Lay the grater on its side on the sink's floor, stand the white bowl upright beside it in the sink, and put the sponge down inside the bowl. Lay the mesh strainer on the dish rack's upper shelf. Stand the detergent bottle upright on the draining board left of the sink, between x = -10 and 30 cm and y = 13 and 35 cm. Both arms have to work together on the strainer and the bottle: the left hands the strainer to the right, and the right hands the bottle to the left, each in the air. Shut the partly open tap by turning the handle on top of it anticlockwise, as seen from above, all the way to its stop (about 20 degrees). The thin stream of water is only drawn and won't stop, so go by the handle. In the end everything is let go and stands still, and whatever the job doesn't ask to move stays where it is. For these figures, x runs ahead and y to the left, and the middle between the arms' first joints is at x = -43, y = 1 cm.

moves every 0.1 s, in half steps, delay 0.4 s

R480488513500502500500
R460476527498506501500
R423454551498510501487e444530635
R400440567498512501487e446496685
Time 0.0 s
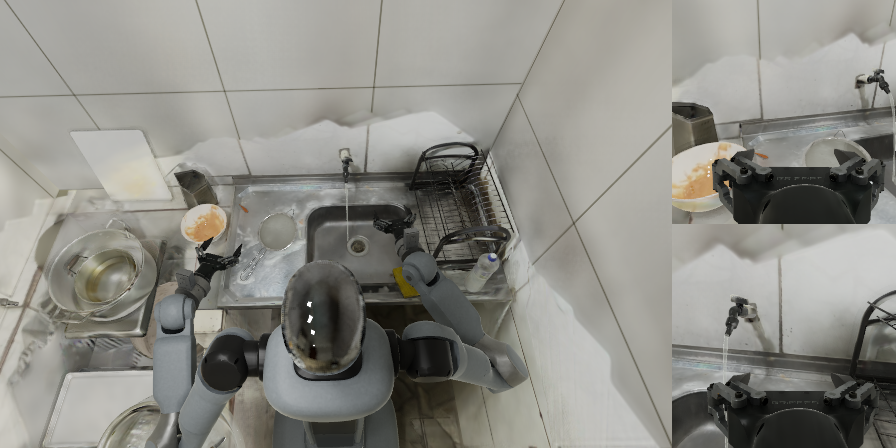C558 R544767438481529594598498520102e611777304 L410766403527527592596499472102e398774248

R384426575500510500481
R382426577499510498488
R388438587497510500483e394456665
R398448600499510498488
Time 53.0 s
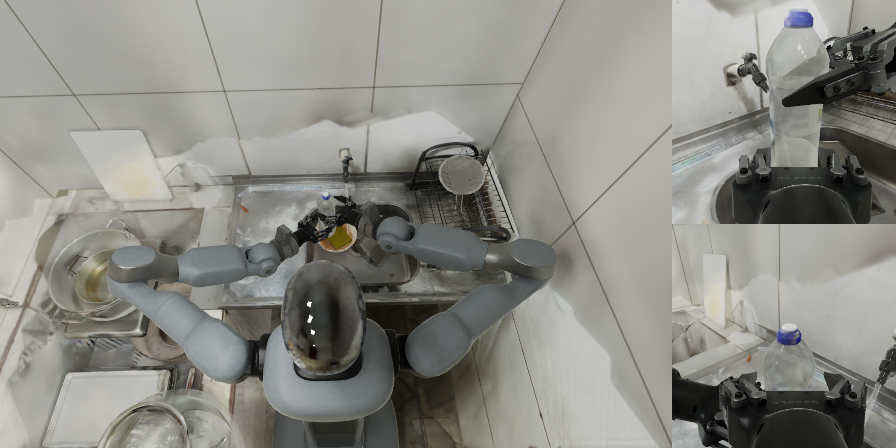C558 R488755432432538563567499574096e623711347 L493777430566532568572500431061e368712346

R609482469501514502500 L450500502500492500490
R613496494501518502500 L409504499501484502490
R610506509503520503500 L383506494500480500490
R580510510501516502500 L365506495499476498490e449522382
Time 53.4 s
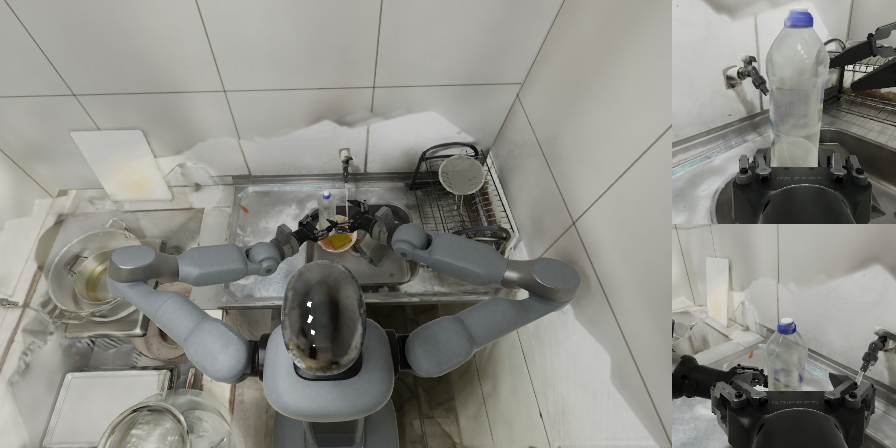C558 R502750422433537564569498572098e631712330 L492776430565532569573500431061e366712343

R556512506498512501500 L365504495500478500490e456524379
R523506500 L364506494500478500490
R506506498 L365506495500476500490
R497506497 L381532496499480498490
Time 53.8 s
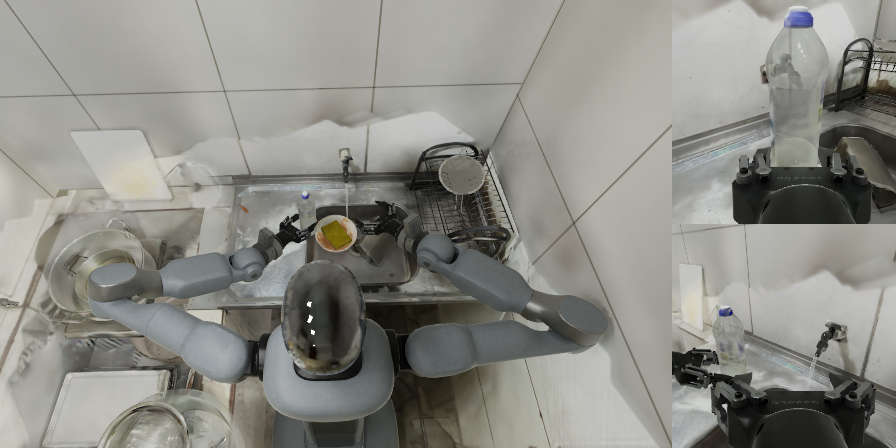C558 R523749423442534574578498563098e636714311 L469776431555531577581501442061e359713328

R497506497 L398554495499484498490
R497506497 L438572496498490501490
R497506497 L476570499
R499504498 L500554497
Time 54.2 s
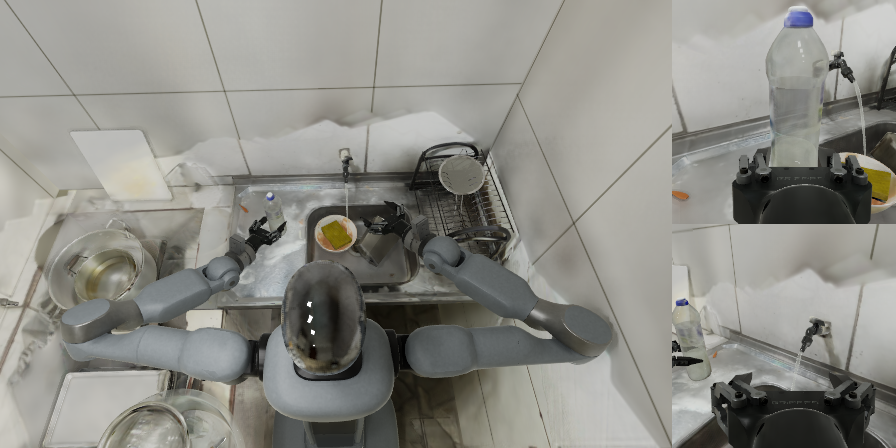C558 R526749423443534575579498561098e637715307 L442778430543530585589500455061e353715309

L494538499
L496520501
L499510498e500510497
L499504498e499508493
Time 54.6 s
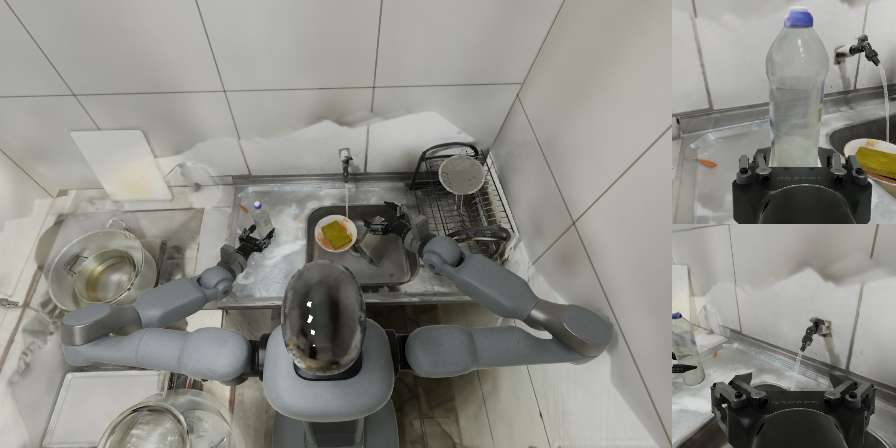C558 R526750423443534575579499561098e637715307 L435790430539530587591500459061e353716308

L497504500
L499504498
L500504497
L500504497
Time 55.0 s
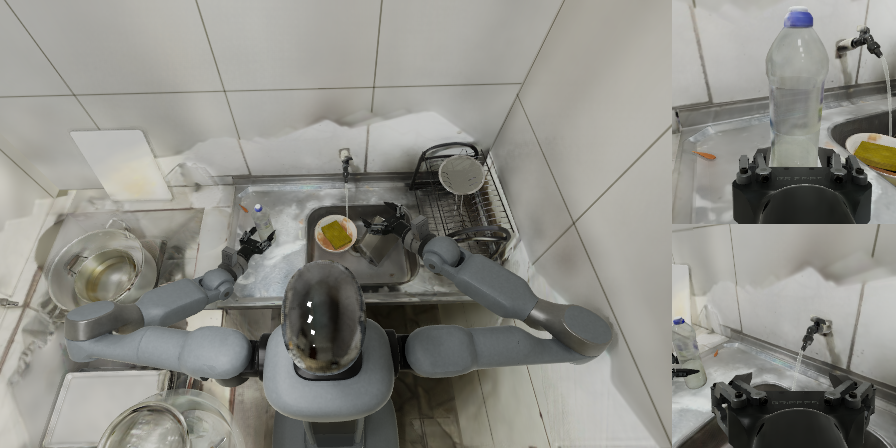C558 R526750423443535575579499561098e637715307 L435792430539530587591500459061e353717310

L499504498
L499504498
L499504498
L499504498
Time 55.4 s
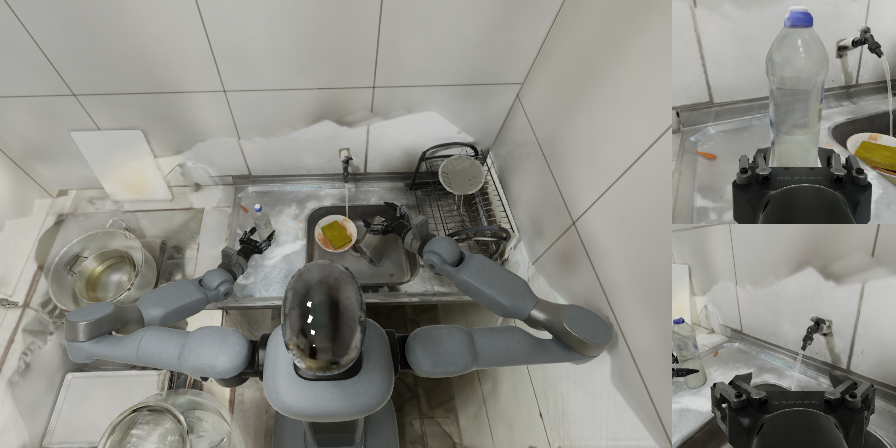C558 R526750423443535575579499561098e637715307 L435792430539530587591501459061e353717310

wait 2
L499504498499500498540
L499504498497500500540
L490488478500498500534
L483468460502500499515
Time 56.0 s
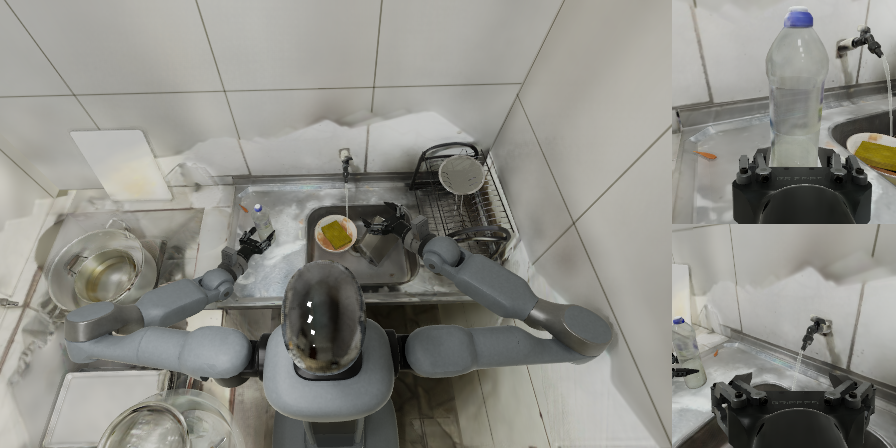C558 R526750423443535575579499561098e637715307 L435792430539530587591500459061e353717309

L474448426
L468432405
L475438420
L489452445
